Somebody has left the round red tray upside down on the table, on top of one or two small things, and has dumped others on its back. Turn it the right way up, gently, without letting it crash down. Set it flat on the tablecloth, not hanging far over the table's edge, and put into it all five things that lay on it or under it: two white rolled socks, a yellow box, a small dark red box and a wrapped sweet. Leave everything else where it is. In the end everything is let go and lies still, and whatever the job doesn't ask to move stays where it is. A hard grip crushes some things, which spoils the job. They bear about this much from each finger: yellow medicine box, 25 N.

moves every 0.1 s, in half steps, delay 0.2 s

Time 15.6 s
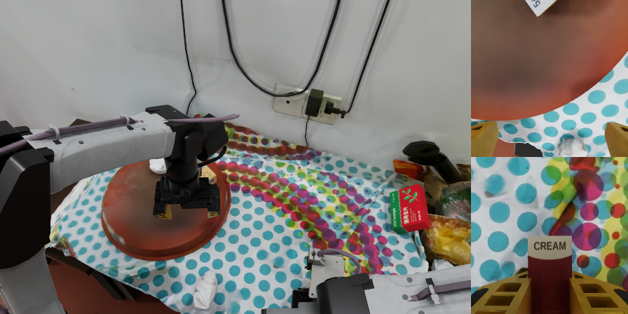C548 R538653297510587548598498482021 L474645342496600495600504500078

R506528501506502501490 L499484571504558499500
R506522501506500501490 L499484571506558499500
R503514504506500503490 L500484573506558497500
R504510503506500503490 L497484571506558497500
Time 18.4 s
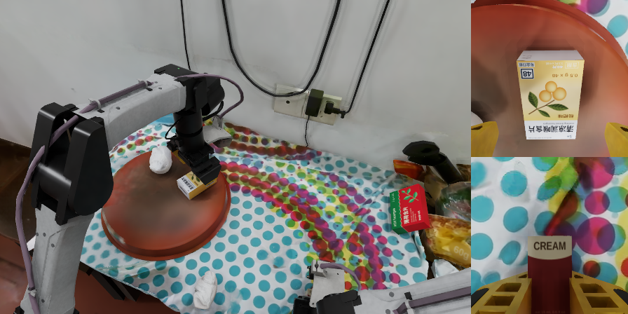C548 R539662297509586551598502480020 L476644371498600499564501423078

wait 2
L498512498
L495524495
L491536491
L488540487
L490532489
L491520491
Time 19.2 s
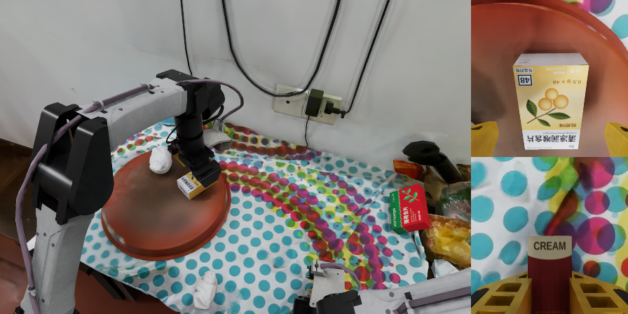C548 R539662297509586551598502480020 L475647371498600499564501423078

L493516491
L493516493
L495520493
L495518493
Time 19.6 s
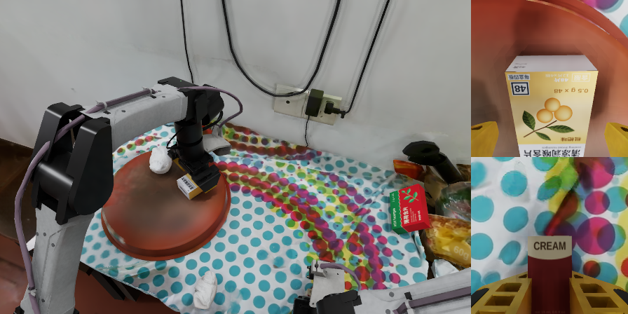C548 R539662297509586551598502480020 L475651371498600499564501423078

L495520491
L493518491
L493516491
L493510493
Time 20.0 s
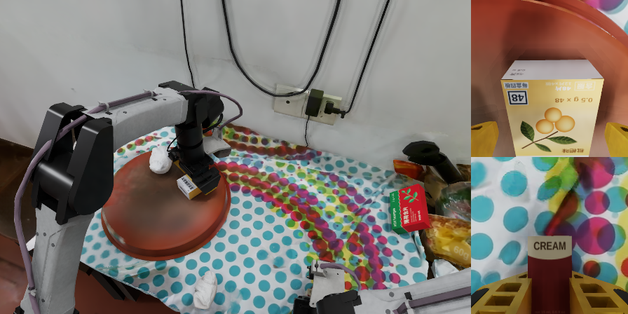C548 R539662297509586551598502480020 L475653371498600499564501423078

L495510493
L495508491
L495510491
L495510491
L495504495
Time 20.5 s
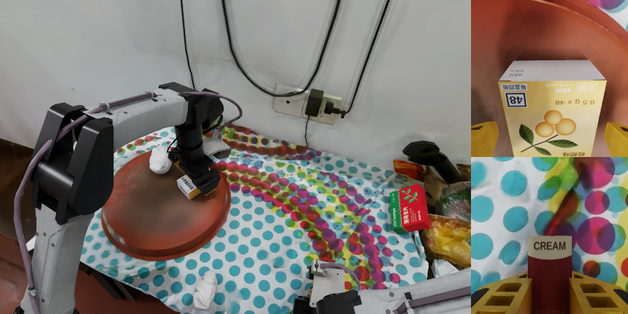C548 R539662297509586551598502480020 L475654370498600499564501423078

hold
L500496500
L500494500
L500494500
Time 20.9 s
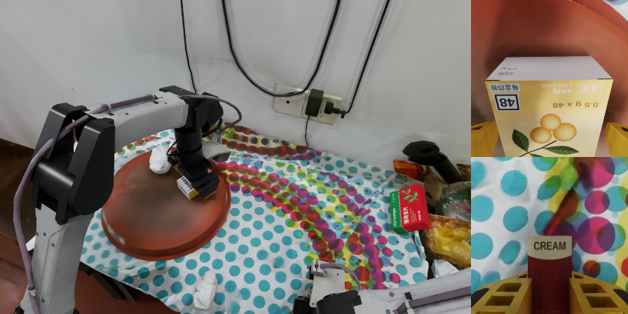C548 R539662297509586551598502480020 L474655370497600498564500423078

L500494500
L500494500
L500492502
L502492502
L502492502
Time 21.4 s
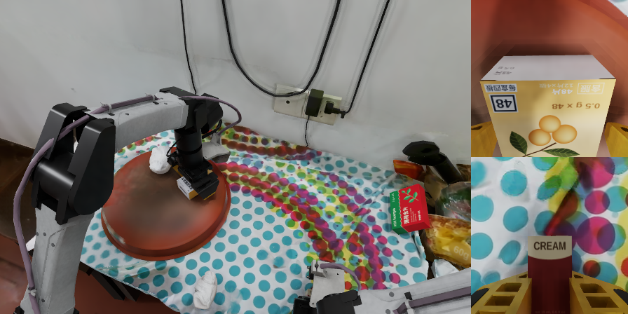C548 R539662297509586551598502480020 L474656369497600498564500423078

L502492502
L502492502
L502494502
hold
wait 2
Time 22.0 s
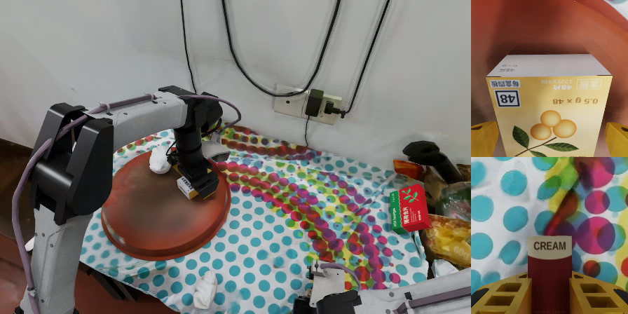C548 R539662296509586551598502480020 L474655369497600498564500423078

R500500500500500500540 L500498502502500500495
R500500500500500500540 L500498502502500500495
R500500500500500500540 L500498500500500500494
R500500500500500500532 L500500500500500500494
R500500500500500500523 L500502500500500500494
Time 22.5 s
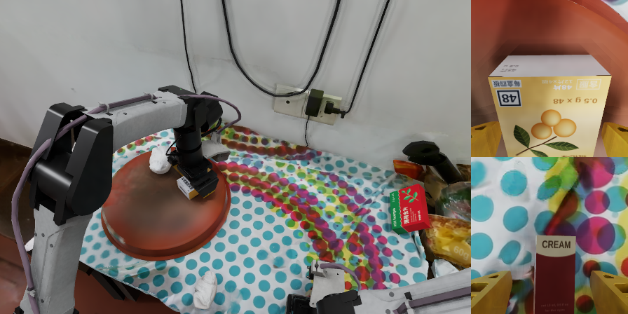C548 R539662296509586551598502480062 L474655370498600499564501423073

R500500500500500500508 L500502500500500500494
L500502500500500500494
L500502500500500500494
L500502500500500500494
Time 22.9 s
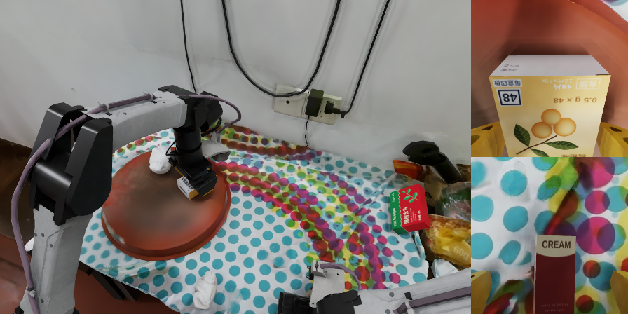C548 R539662296509586551598502480089 L474654370498600499564501423064

L500502498500500500494
L500502498500500500494
L500502498498500502494
L499502496498500502494
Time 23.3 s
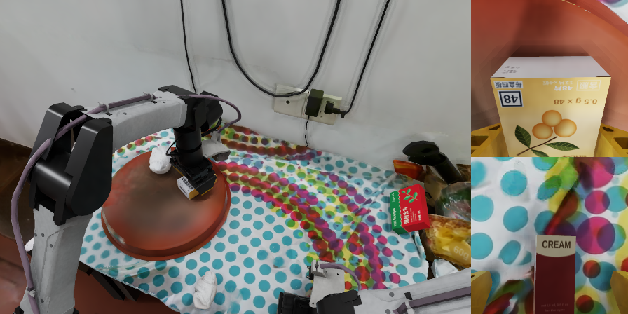C548 R539662296509586551598502480089 L474654370498600499564501423055

L500500498498500500494
L500500498498500500494
L500500498498500500495
hold
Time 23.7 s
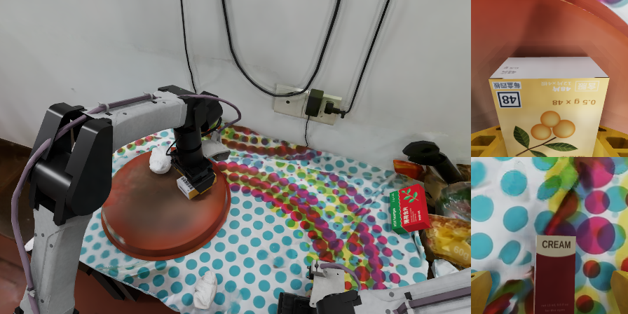C548 R539662296509586551598502480089 L474654370498600499564501423047

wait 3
R499476494
R498452488
R490430503499504510500
R473418522499512526500
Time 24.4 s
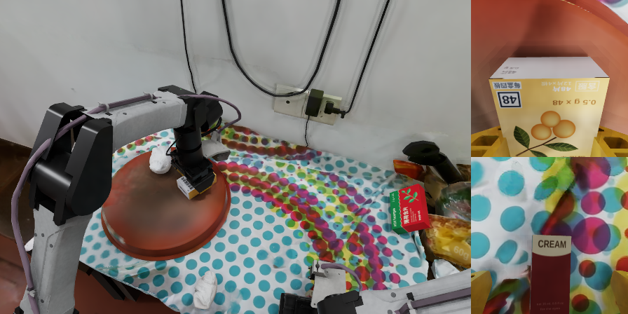C548 R541660296511586551598499481089 L474654370498600499564501423045

R477432525499512526500
R486450548500512528500 L500478502
R491466568500514530500 L500458502
R496474557501508522500 L503460506
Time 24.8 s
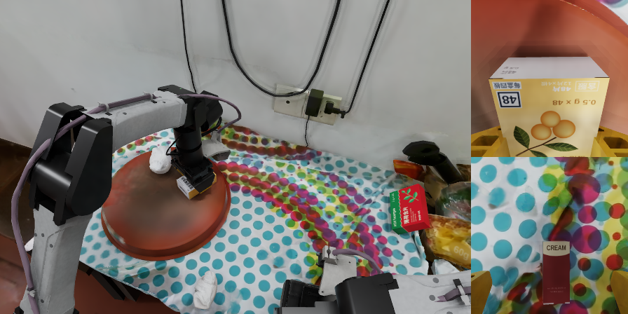C548 R540650298504586550597510476089 L474654370498600499564501423045

R505490556500504514500 L514460484504508499500
R508500561498504516500 L522462457502514500500
R510502561498504516500 L525456446504516499500
R510502559496502515500 L535464429504518497500
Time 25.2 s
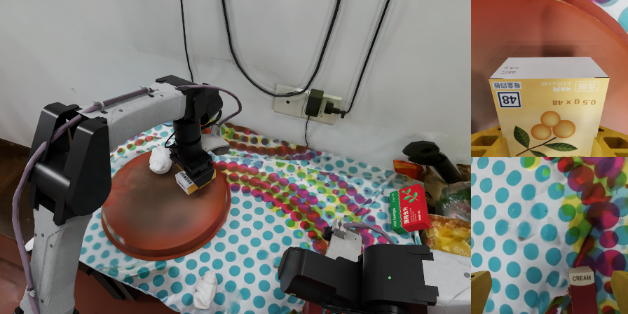C548 R538646310493585552590528466089 L474649369497600498564501423045

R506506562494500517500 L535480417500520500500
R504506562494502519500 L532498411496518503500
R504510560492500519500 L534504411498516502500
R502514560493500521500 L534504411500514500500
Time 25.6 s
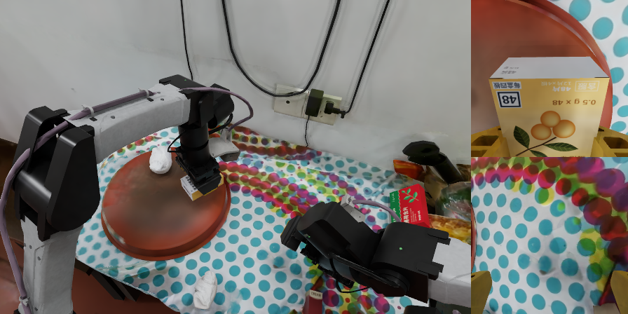C548 R539644322485582555582542460089 L480643359497600500555502417045

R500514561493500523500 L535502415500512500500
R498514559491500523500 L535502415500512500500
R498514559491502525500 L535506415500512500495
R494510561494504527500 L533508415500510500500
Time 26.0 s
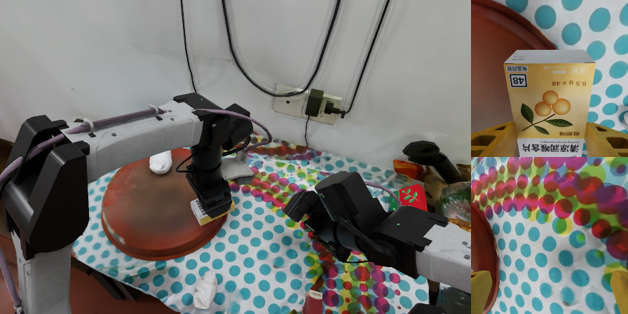C548 R540644335478579557573553456089 L486643346496600500546501411046

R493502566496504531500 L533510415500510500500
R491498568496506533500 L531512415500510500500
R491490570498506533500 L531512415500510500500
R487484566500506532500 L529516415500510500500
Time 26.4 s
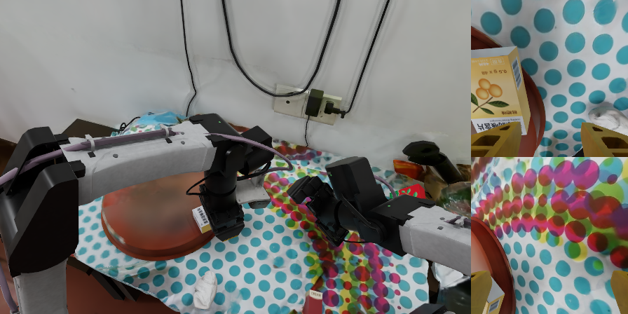C548 R542648345471577557563560451089 L493643333497600500538502407043

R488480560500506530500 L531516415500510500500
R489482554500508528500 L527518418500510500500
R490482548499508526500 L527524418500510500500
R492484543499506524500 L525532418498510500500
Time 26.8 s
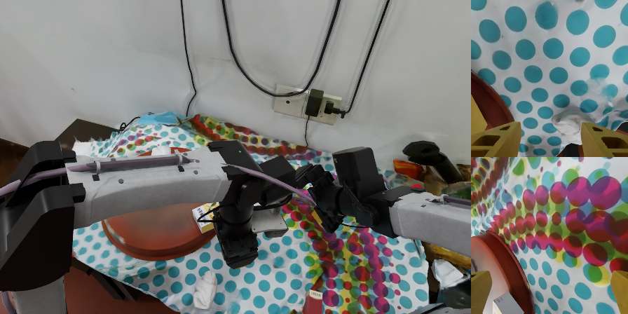C548 R541649354464573558552567448089 L500645320497600501529502404043

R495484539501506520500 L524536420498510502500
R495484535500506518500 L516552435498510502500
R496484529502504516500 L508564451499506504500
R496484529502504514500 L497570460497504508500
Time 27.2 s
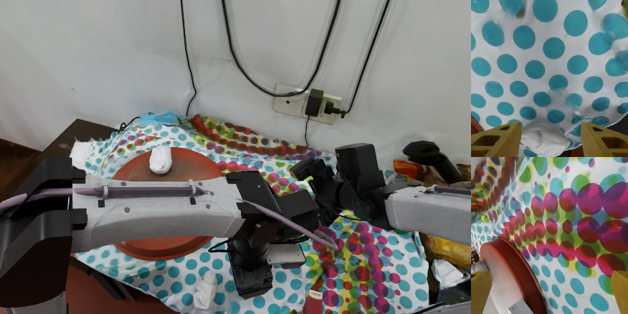C548 R541649358460570559545571446089 L507647308500600502521502402043

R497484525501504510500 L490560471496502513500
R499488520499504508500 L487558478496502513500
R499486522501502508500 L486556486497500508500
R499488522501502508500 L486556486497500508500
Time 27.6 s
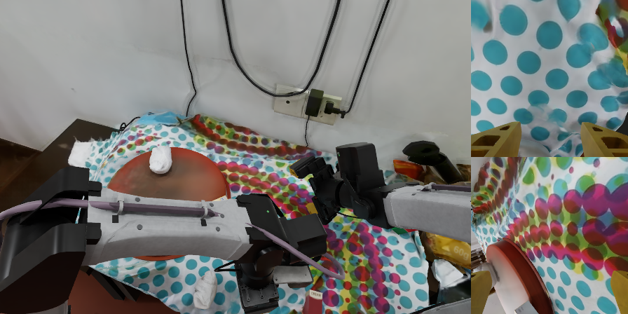C548 R541649359458568560541573445089 L509653304501600502517502402043

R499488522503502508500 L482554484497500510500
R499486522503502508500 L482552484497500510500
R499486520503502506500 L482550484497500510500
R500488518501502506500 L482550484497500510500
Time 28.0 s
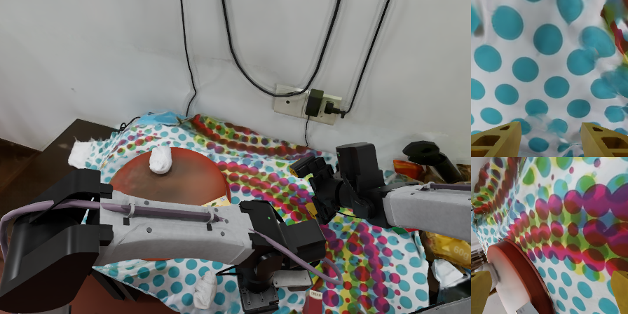C548 R540649360457568560540573445089 L510657304501600503517502401043

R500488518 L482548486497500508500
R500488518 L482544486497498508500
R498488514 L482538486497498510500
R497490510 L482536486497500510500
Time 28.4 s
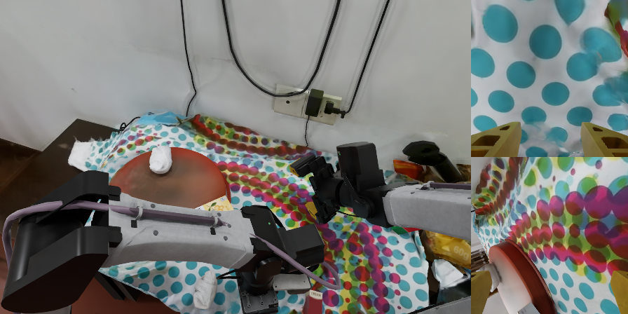C548 R541649361457568560539574445089 L510660303501600503517502401043

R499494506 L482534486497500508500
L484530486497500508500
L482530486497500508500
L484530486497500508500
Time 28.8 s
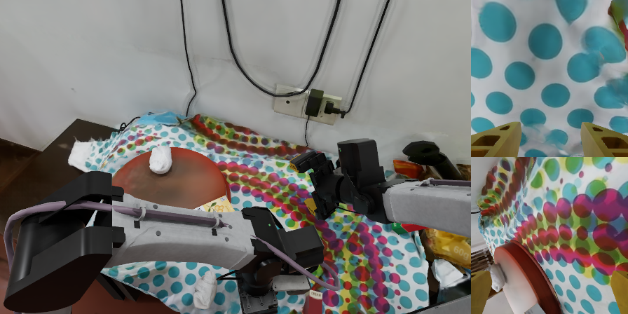C548 R540648362456566561538575445089 L510660303501600502517502402043

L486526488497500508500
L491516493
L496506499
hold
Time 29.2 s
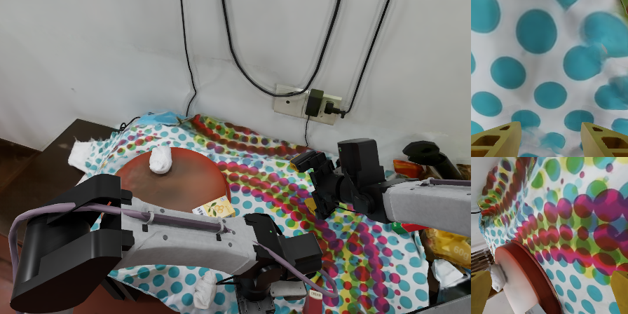C548 R540648362456566561538575445089 L508664302497600502517502401043

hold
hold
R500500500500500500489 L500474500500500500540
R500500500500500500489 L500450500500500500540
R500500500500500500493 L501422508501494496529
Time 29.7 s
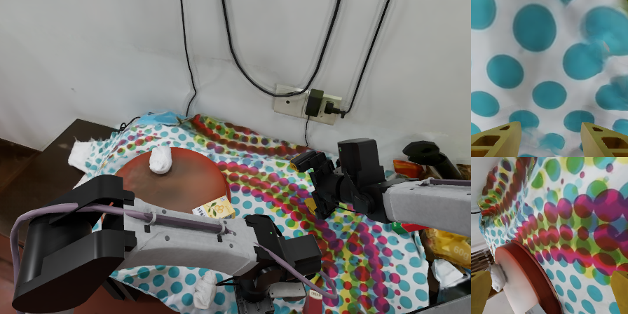C548 R540648362456566561538575445087 L507664302496600501517502401053

L515396520504490487510
L518378526508486481505
L521400523508490481500
L506414542510480481500
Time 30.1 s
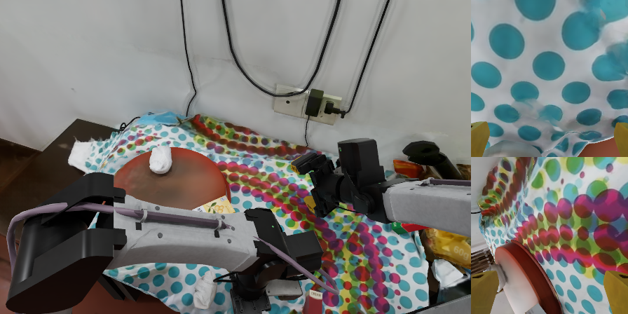C548 R540648362456566561538575445078 L504658301491600500519502402092

L486424558510470485500
L478426563510468487500
L473428570512466484500
L467434573514466484500
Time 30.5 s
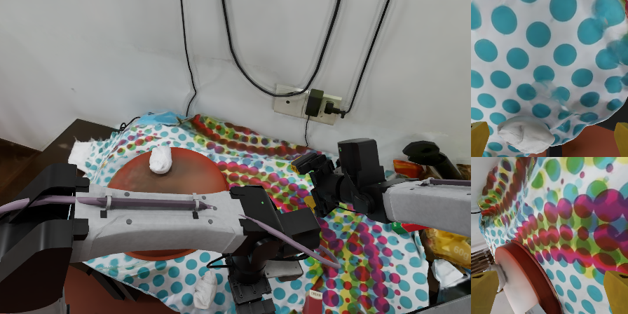C548 R540648362456566561538575445078 L503648305495600501528503404092

L465440571512466486500
L455450573513466490500
L449460573511466492500
L447464570509468495500
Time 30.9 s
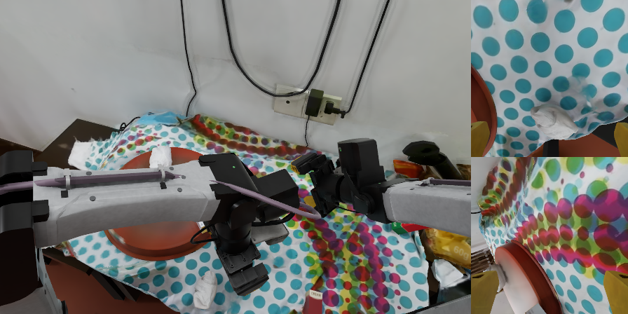C548 R540648362456566561538575445078 L498641316501600506545505411092

R494492497496500497500 L445466572511466492500
R485484496491502495500 L443468572511466492500
R479478495491502493500 L445468572513468492500
R464474491488504489500 L448470578513468490500
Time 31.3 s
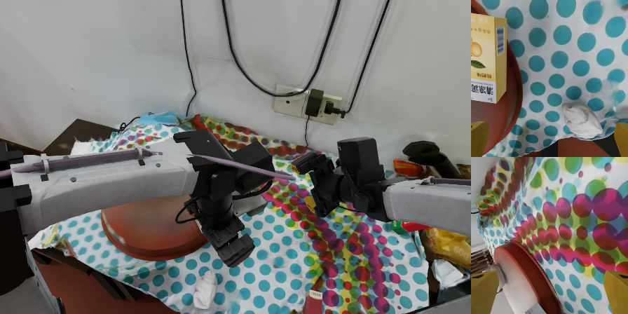C548 R540648362457568559538573444078 L490639327500600508560507420092

R452476486484506486500 L448472578513468490500
R448474487484508484500 L446474576513468492500
R446482487483510482500 L446474576513468492500
R446492485479512481500 L446476576515468492500
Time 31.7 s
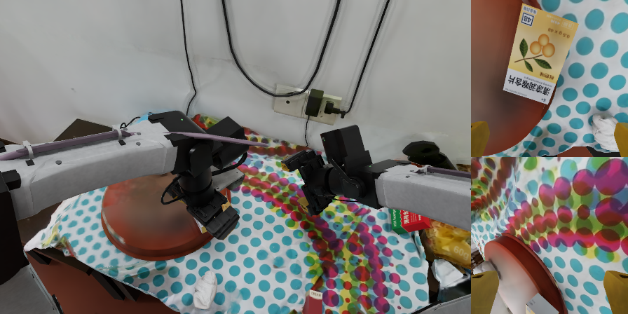C548 R534644360460576551542565437078 L482638338501599512574507433092

R443498483479512481500 L446476576515468492500
R441496484480514483500 L446478576513468492500
R437498482479514481500 L444480576513466494500
R439498482481514482500 L450482575513468494500
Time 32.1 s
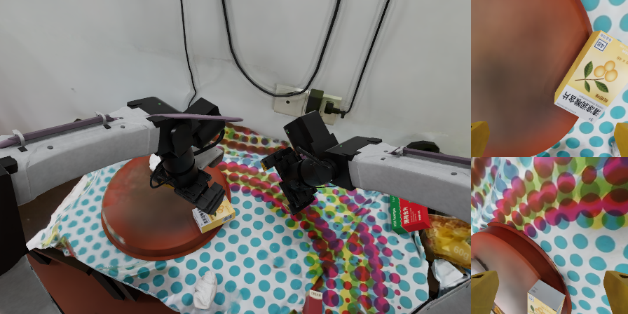C548 R523642356468586541547551428078 L474637350502599517584508447092

R437502480481512482500 L450486579513466494500
R435504478479512481500 L451490585511466494500
R437504480481512482500 L455488583511466494500
R435508478480512483500 L455486585513466494500
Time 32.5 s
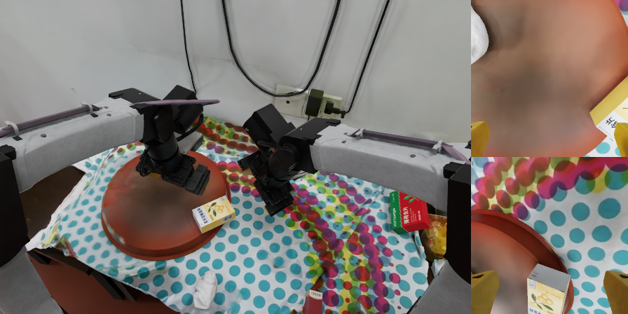C548 R512641353478593529549536420078 L465638360501598521592507463092

R439508478479512481500 L457484582515466494500
R439510480481510482500 L458484576515466494500
R447512481484508484500 L463484568513468494500
R459512483486508486500 L468482559511472494500
